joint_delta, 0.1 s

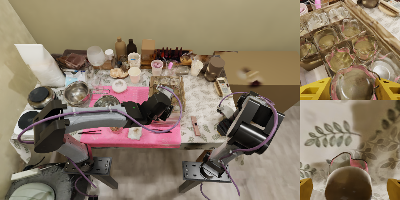R joints -32 92 49 -48 0 -62, 207 -402 30, -1 1 -100, 49 -87 -1, 78. L joints -65 86 57 -11 -28 -21, 246 -71 184, 71 -41 -57, -50 -87 0, 45. Camera -171 -28 840, 55 3 -84, 5 -100 0

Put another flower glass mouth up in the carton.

R504501499503501504501 L500523499505503496455
